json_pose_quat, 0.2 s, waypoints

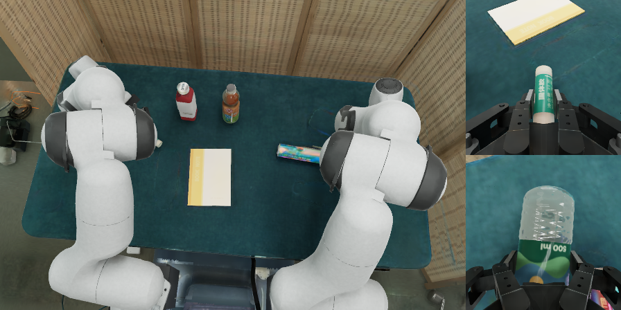R 532 -507 56, -7 -25 -97, -96 27 0, 63. L 497 302 50, -37 -58 -73, -85 53 1, 24. Camera -22 -26 1188, 38 2 -93, 7 -100 1
{"right": {"position": [0.532, -0.507, 0.056], "rotation": [0.102, 0.598, -0.791, 0.080], "gripper": 0.063}, "left": {"position": [0.497, 0.302, 0.050], "rotation": [0.324, 0.453, -0.811, 0.176], "gripper": 0.024}}

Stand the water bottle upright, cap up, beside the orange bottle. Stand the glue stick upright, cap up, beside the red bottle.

{"right": {"position": [0.525, -0.505, 0.136], "rotation": [0.016, 0.610, -0.793, 0.009], "gripper": 0.023}, "left": {"position": [0.487, 0.295, 0.129], "rotation": [0.236, 0.474, -0.839, 0.128], "gripper": 0.000}}
